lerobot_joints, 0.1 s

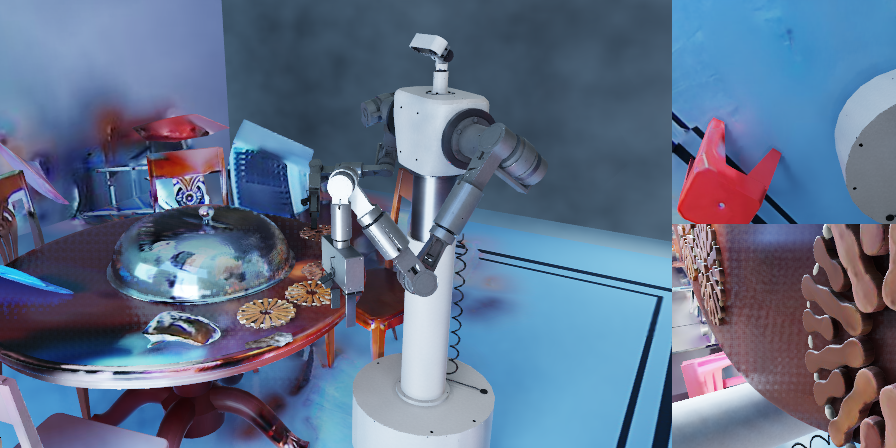R joints 76 -48 -57 -72 103 103 -13, 237 -531 61, 30 83 -47, -15 -44 -88, 93. L joints -126 -84 108 -110 -24 142 -30, 477 433 170, -1 2 -100, 0 -100 -2, 94. Camera 948 1676 882, -32 -88 -34, -94 34 0
{"right_j1.pos": 75.8, "right_j2.pos": -48.1, "right_j3.pos": -56.6, "right_j4.pos": -71.7, "right_j5.pos": 102.8, "right_j6.pos": 102.7, "right_j7.pos": -12.7, "right_grip.pos": 99, "left_j1.pos": -125.9, "left_j2.pos": -83.7, "left_j3.pos": 108.0, "left_j4.pos": -109.8, "left_j5.pos": -23.7, "left_j6.pos": 141.8, "left_j7.pos": -29.9, "left_grip.pos": 100}

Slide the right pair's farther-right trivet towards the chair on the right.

{"right_j1.pos": 75.3, "right_j2.pos": -47.2, "right_j3.pos": -56.3, "right_j4.pos": -70.9, "right_j5.pos": 102.7, "right_j6.pos": 103.1, "right_j7.pos": -13.4, "right_grip.pos": 100, "left_j1.pos": -125.9, "left_j2.pos": -83.7, "left_j3.pos": 108.0, "left_j4.pos": -109.8, "left_j5.pos": -23.7, "left_j6.pos": 141.8, "left_j7.pos": -29.9, "left_grip.pos": 100}
